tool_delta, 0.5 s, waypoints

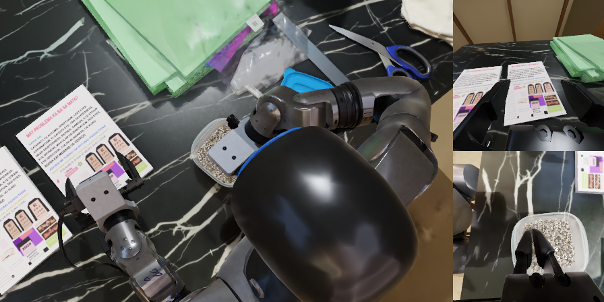R 8 873 192, -41 81 -41, -70 1 72, 4. L -210 808 178, -49 34 81, 86 1 51, 82. Camera 914, 0 97 25, 100 0 0

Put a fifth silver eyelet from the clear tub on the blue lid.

R513499480498500503496 L500500500500500500500
